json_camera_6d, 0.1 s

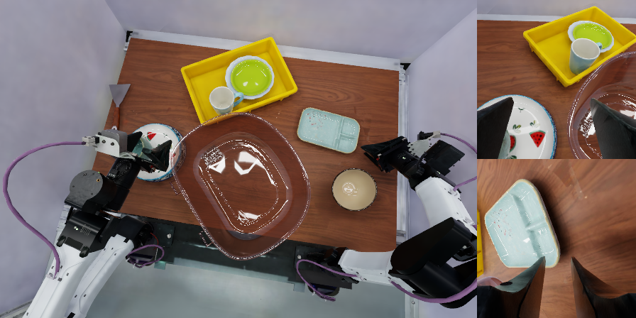R 443 -30 755, -13 -53 84, 57 65 50, 28. L -226 -53 585, 30 -88 37, 95 25 -19, 87. Camera 794, -2 -21 -98
{"right": {"position": [0.443, -0.030, 0.755], "rotation": [0.811, -0.543, -0.217, 0.571, 0.654, 0.497], "gripper": 0.028}, "left": {"position": [-0.226, -0.053, 0.585], "rotation": [-0.077, -0.404, -0.911, 0.950, 0.248, -0.190], "gripper": 0.087}}

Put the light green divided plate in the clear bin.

{"right": {"position": [0.439, -0.031, 0.756], "rotation": [0.811, -0.546, -0.210, 0.568, 0.649, 0.507], "gripper": 0.027}, "left": {"position": [-0.226, -0.053, 0.585], "rotation": [-0.077, -0.404, -0.912, 0.950, 0.248, -0.190], "gripper": 0.087}}
